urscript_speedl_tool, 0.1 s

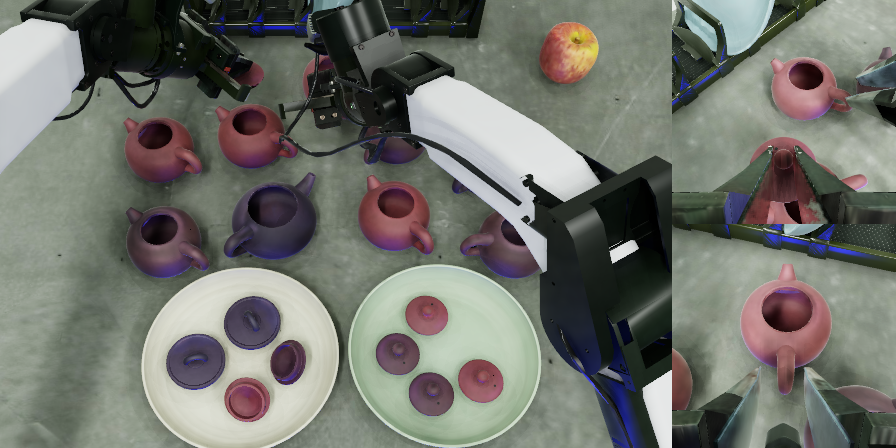R 16 652 577, -17 74 66, 97 0 25, 26. L -102 597 576, 54 68 50, 69 -1 -72, 12. Camera 724, 1 85 52, 100 -1 0

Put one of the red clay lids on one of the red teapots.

speedl(in_tool([-0.022, 0.003, 0.026, -0.02, -0.02, 0.01]), a=5) # right
rq_move(181) # right
speedl(in_tool([0.000, 0.000, 0.000, 0.00, 0.00, 0.00]), a=5) # left
rq_move(255) # left
